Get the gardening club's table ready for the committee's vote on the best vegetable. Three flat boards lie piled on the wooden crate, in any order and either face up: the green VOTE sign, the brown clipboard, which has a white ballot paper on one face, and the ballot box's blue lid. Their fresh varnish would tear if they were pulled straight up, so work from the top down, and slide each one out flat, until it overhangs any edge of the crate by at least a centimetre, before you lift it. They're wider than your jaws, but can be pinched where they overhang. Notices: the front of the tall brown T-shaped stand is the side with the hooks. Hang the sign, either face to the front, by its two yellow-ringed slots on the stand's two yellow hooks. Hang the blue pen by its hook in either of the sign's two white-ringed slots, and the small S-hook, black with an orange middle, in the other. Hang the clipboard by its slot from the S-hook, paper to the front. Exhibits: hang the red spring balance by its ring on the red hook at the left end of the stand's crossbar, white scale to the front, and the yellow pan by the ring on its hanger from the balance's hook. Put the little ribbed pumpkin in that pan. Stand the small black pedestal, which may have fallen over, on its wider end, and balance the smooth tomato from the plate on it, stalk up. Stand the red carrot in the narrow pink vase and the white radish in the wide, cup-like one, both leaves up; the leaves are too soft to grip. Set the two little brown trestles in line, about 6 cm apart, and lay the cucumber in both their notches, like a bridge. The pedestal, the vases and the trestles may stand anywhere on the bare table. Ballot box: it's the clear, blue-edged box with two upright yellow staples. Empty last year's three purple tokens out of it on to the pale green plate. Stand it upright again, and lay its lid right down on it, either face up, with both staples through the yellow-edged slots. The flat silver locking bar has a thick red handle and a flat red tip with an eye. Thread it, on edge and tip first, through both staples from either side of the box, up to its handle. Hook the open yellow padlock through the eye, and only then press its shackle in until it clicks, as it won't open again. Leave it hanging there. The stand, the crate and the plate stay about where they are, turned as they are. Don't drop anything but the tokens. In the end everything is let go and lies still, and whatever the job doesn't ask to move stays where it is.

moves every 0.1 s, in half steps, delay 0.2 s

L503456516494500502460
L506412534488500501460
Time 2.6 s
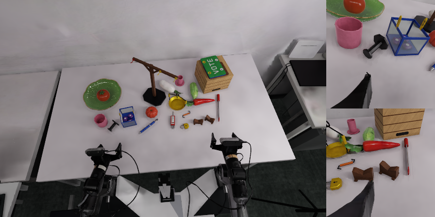C561 R575729334497527596600499503100 L427731323505539592599488499100

L513382561485504509461
L520376581487510515480
L526414578487518525492
L530444568488526535500
L529472552490528540500
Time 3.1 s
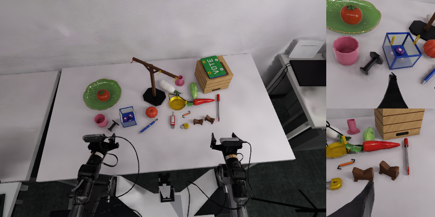C561 R575729334497527596600499503100 L429713332506548587600493497048

L528484542490530540500
L528492534492532540500
L528494530494534542500
L530496530496536540500
L530496530496536540500
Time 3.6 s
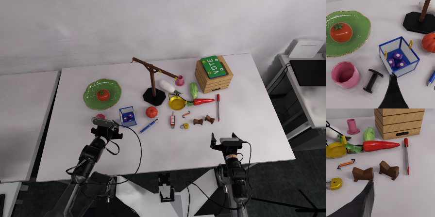C561 R575729334497527596600499503100 L434707341509556583597515479047

L532498530496538540500
L537500528496538540500
L537502528496538540500
L539502528498538538500
L536502530498538538500
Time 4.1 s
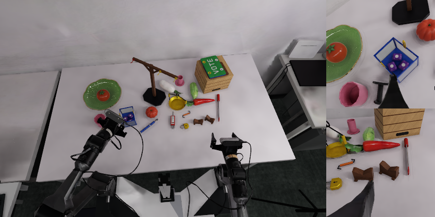C561 R575729334497527596600499503100 L440707347513562577581538456047

L539504528498538538500
L541506528498538538500
L541508526498538538500
L543508526500538538500
L543510526500538538500
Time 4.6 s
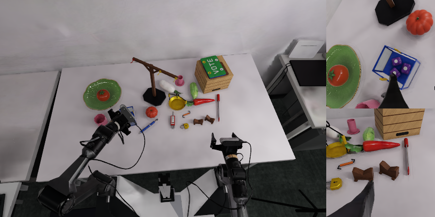C561 R575729334497527596600499503100 L448709354516569571551555434047

L545512524500540538500
L545512524500540538500
L547514523500540536500
L547514523500540536500
L547516521500540536500
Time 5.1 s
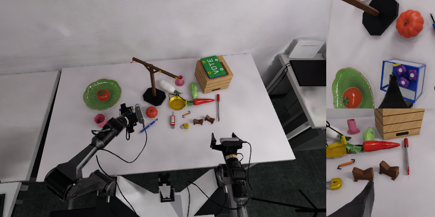C561 R575729334497527596600499503100 L457711359517574566517563424047

L547518521500540536500
L549520519500540536500
L549520517502540536500
L551522515502542536500
L551522515502542536500
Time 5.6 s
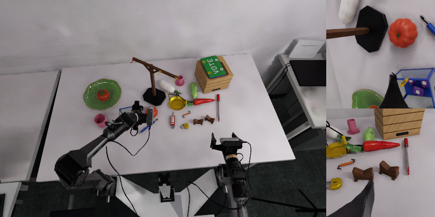C561 R575729334497527596600499503100 L467715363517578560481563424047

L551524513502542534500
L551526511502540534500
L554528509502542534500
L554528509502542536500
L554530507502542536500
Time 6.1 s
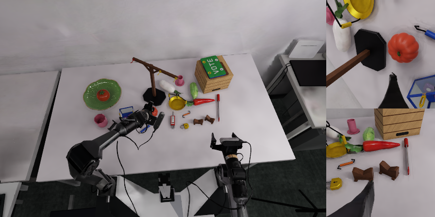C561 R575729334497527596600499503100 L477720366515581556447555435047

L552530505502542534500
L552532503502542534500
L552532503502542534500
L554534501502542534500
L552534499504542534500
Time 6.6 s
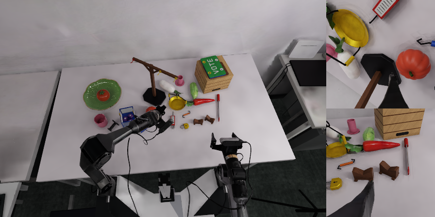C561 R575729334497527596600499503100 L488726367513584553422542453047

L552536495504542534500
L552538495504542534500
L548536493504540532500
L542532494502536528500
L532526494503530524500
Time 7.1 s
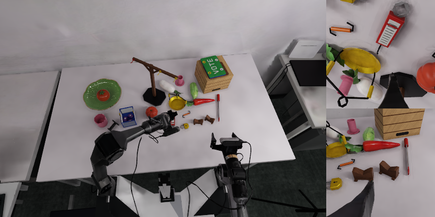C561 R575729334497527596600499503100 L500735367510586551404522482047

L520514497503518516500
L516510497503516514500
L516510497503514514500
L516512497501514514500
L514512495501514514500
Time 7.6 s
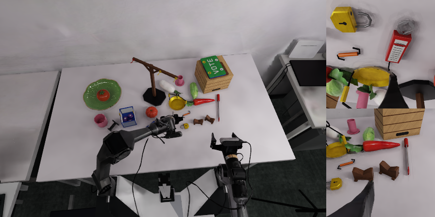C561 R575729334497527596600499503100 L506739366508586550401510499047

L514510497501512512500
L514510495501512512500
L514510497501512510500
L508506498502510508500
L504502498502506506500
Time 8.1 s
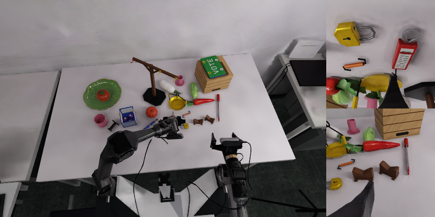C561 R575729334497527596600499503100 L509742365506587550400504507047

L502500500502504504500
hold
L503518512
L503532522502500504500
L503538526
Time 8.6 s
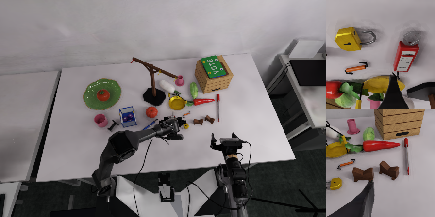C561 R575729334497527596600499503100 L510743365506587550400502509047

L502534528
L503526526
L503520524
L501516520
L501512518
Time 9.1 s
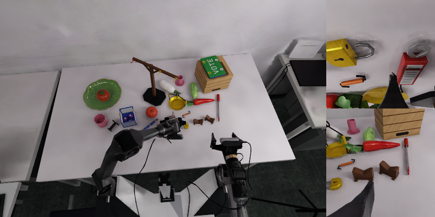C561 R575729334497527596600499503100 L510750367504587549401498510047

L501512516
L501512516
L501512516
L501510516
L501506512
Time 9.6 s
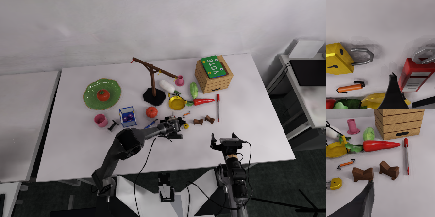C561 R575729334497527596600499503100 L510753370504587549401498510047

L501502510
L502500508502498498460
L502498508502498498460
L500498508502498498467
L500498508502498498475
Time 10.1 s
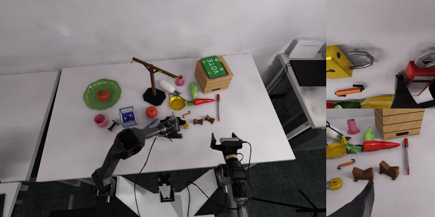C561 R575729334497527596600499503100 L511754371504587550401498510030

L500498506500498498475
L500498504500498498475
hold
hold
hold
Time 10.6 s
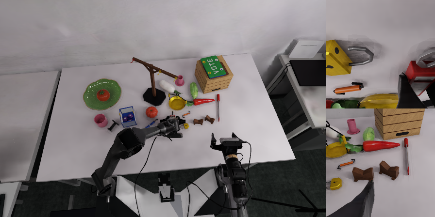C561 R575729334497527596600499503100 L510754372504586550400499510026

hold
L500478498
L500458496
L488432499496492494490
L476412505495484490490
L461424510489472481490
L453446511487466477490
L451462509485462475490
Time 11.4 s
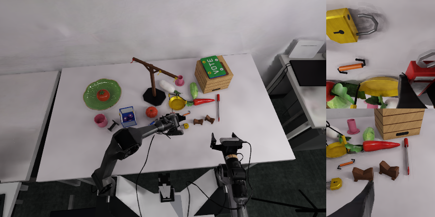C561 R575729334497527596600499503100 L510745372506587549400505504026

L454470507485462475490
L454474503483460473490
L456476504484460471490
L458476502484460471490
L460478502484460471490
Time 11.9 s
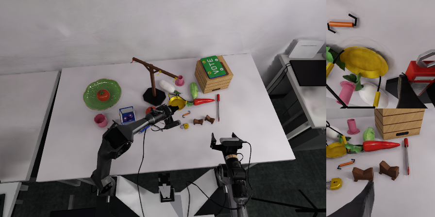C561 R575729334497527596600499503100 L501737377510589544405522477026

L462476502486460471490
L464476502486460469490
L466474504486460469490
L470474506486460467490
L472472506486462467490
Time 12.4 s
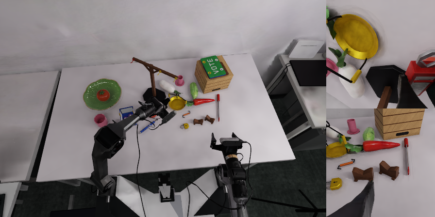C561 R575729334497527596600499503100 L492732380517590540422537450026

L473470509488462467490
L475468511488462465490
L475466511490462465490
L477464515490462463490
L477464517490462463490
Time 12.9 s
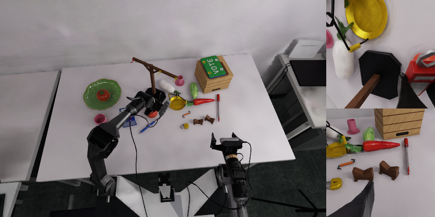C561 R575729334497527596600499503100 L486726383525589539448546428026

L477464519490462463490
L479462521492462464490
L479456523494462462490
L479452525496462462490
L476452529496462462490
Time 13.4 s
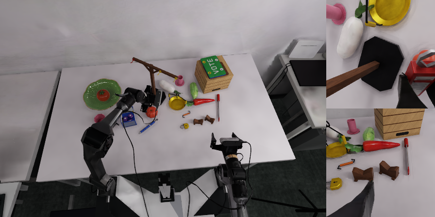C561 R575729334497527596600499503100 L479721387534585541480549415026

L476452529496462462490
L474452531496464460490
L474446535496464460490
L470444536498464460490
L470444536498462460490
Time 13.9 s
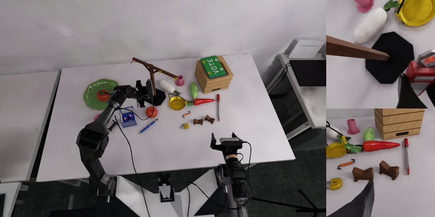C561 R575729334497527596600499503100 L474716392541578546511546412026

L466444538500462460490
L464444538500462458490
L460442540500464458490
L458442540500464460490
L454444542502464460490
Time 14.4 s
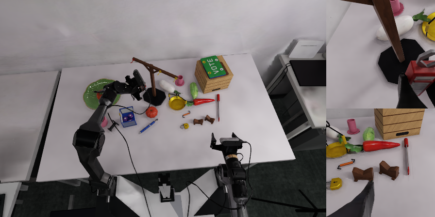C561 R575729334497527596600499503100 L466709399546569556544537418026

L452446541502464460490
L448448539502464460490
L450452537502466462490
L462462528502474470490
L474470529503480476490
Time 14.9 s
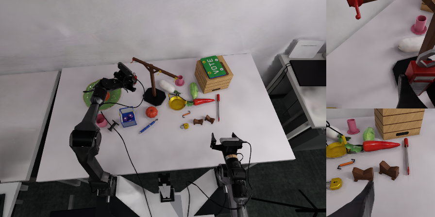C561 R575729334497527596600499503100 L454700408546556568573520434026

L484476531501484480490
L488480531501486482490
L488484527501488484490
L493488518501492490490
L501492516502494494490
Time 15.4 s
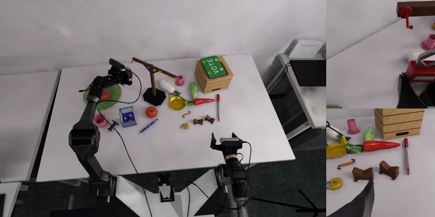C561 R575729334497527596600499503100 L449696413544550574583510445026

L507494514
L511496517
L513496517
L519496515
L518496509
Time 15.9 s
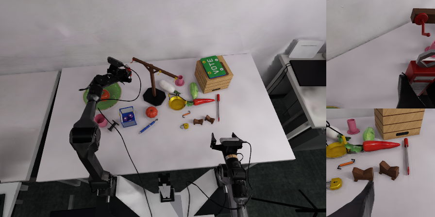C561 R575729334497527596600499503100 L448696416543548576585507448026

L514496505
L510494503
L508494502
L508494500
L508496500
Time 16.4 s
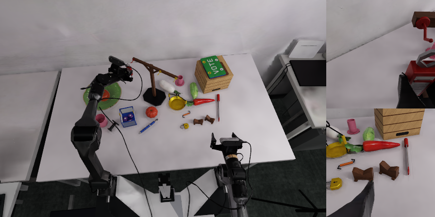C561 R575729334497527596600499503100 L449696418542549576585507448026

L508496500
L504496500
hold
hold
hold
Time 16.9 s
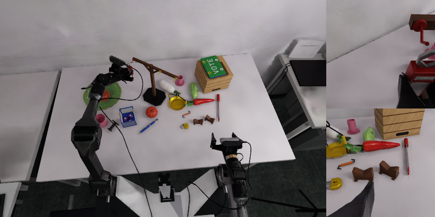C561 R575729334497527596600499503100 L450696418543548577585507448026

L502498502
L506498506
L508498508
L508500508
L506504508
L504504508
L504506508
L504506506
